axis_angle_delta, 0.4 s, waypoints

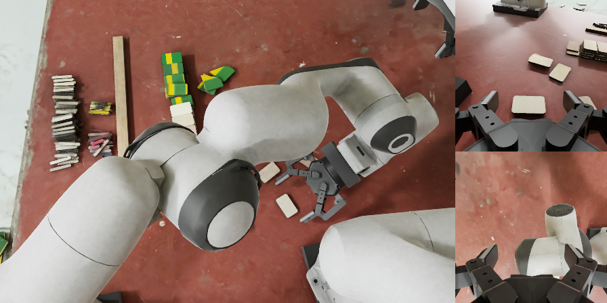R 323 -427 357, -2 0 -100, -100 -1 2, 85. L 161 -196 29, -26 82 -50, 95 32 4, 85. Camera 6 -21 966, 30 -7 -95, -23 -97 0

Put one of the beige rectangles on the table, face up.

right rotation: 0.26 0.57 0.78 0.2
left position: -0.3 -0.2 -1.3; rotation: 0.04 0.91 -0.41 2.5; gripper: 8.5
